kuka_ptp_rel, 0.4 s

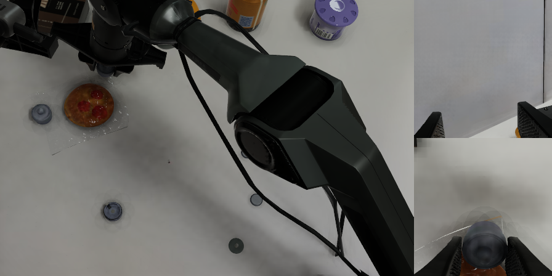R joints 42 148 -130 0 63 53, 402 80 45, 13 17 -98, -14 -97 -19, 29. L joints -21 93 -27 0 -62 5, 394 166 248, 94 -33 -3, -34 -94 -6, 50. Camera 3 -6 708, 39 -10 -92, -1 -99 10

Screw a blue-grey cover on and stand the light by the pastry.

R: PTP_REL {A1 -0.18, A2 3.28, A3 -2.08, A4 -0.11, A5 -1.24, A6 0.06}
R: GRIP(16.7)
L: PTP_REL {A1 -0.22, A2 0.44, A3 0.29, A4 0.32, A5 -0.81, A6 -0.07}
L: GRIP(50.2)
